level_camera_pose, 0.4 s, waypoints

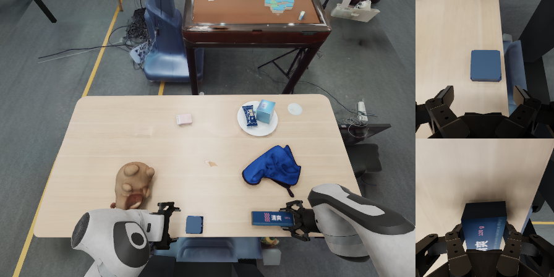R 300 770 -25, -47 88 0, -1 0 -100, 51. L -121 706 -39, 49 87 -2, -3 0 -100, 85. Camera 794, -1 92 39, 100 1 0
R575692244453588500499500400051 L470676240549587498497500400085

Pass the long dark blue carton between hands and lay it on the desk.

R575692244453589500501500400085 L475685239549587498497500400085
